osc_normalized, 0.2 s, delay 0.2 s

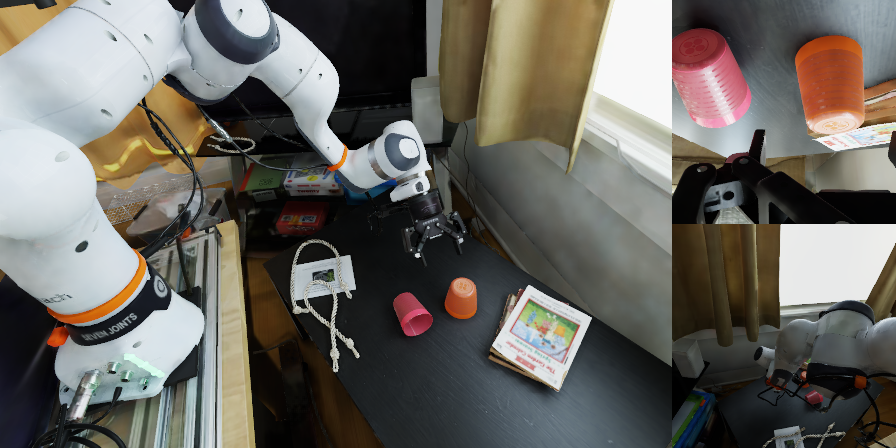R 565 91 121, 0 -69 -72, 100 -2 1, 88. Camera 289 -358 771, 8 73 -68, 95 -27 -18

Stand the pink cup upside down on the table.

[-0.178, 0.019, -0.122, 0.000, 0.000, 0.000, -1.00]
